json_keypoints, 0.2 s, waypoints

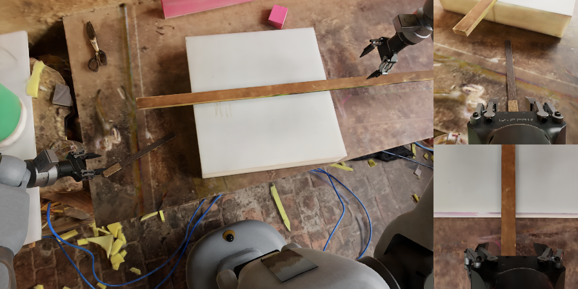R 513 -584 214, 5 21 -98, 97 -23 0, 84. L 527 361 111, 11 -59 -80, -98 -17 -1, 49. Camera 209 138 1099, 24 -15 -96, -36 -93 6
{"right": {"points": [507.8, -609.1, 331.5, 463.0, -572.1, 214.4, 563.8, -596.3, 214.1]}, "left": {"points": [513.6, 432.4, 206.3, 493.3, 355.4, 110.1, 561.1, 367.3, 110.9]}}

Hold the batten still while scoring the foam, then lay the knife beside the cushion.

{"right": {"points": [507.9, -609.0, 331.5, 462.6, -572.0, 214.4, 564.2, -596.4, 214.0]}, "left": {"points": [510.8, 431.3, 204.5, 488.6, 354.5, 108.5, 557.4, 366.3, 108.5]}}
